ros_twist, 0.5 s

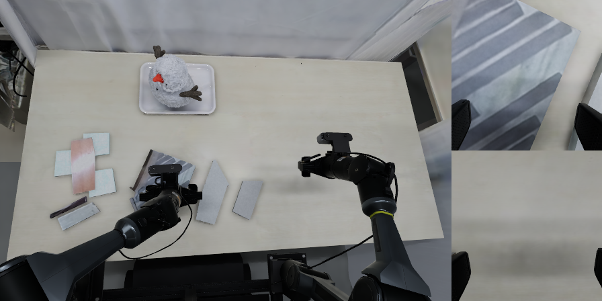R 307 -370 155, 26 1 -97, 3 -100 0, 98. L 239 49 87, 31 -3 -95, 2 -100 4, 86. Camera 154 -1 871, 25 -13 -96, -1 -99 13

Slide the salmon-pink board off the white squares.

right_twist: {linear: {x: 0.000, y: 0.000, z: 0.000}, angular: {x: 0.00, y: 0.00, z: 0.00}}
right_gripper: {position: 0.099}
left_twist: {linear: {x: 0.062, y: 0.244, z: -0.006}, angular: {x: -0.03, y: 0.27, z: 0.43}}
left_gripper: {position: 0.091}
